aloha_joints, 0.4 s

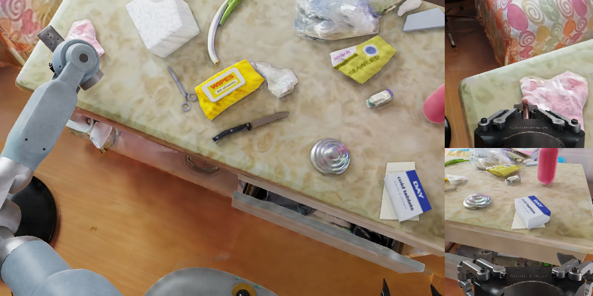R joints -112 78 71 136 18 -31 -38, 296 -324 87, 79 23 -57, 27 -96 -1, 104. L joints 26 -29 -1 -75 -114 16 -72, 524 679 46, 27 55 -79, 91 -40 3, 9. Camera 130 56 1120, 28 11 -95, 37 -93 0
[0.455, -0.510, -0.023, -1.304, -1.992, 0.280, -1.261, 0.09, -1.948, 1.363, 1.245, 2.371, 0.316, -0.546, -0.671, 1.00]

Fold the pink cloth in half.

[0.380, -0.533, -0.019, -1.302, -1.985, 0.317, -1.326, 0.00, -1.948, 1.363, 1.245, 2.371, 0.316, -0.546, -0.671, 1.00]
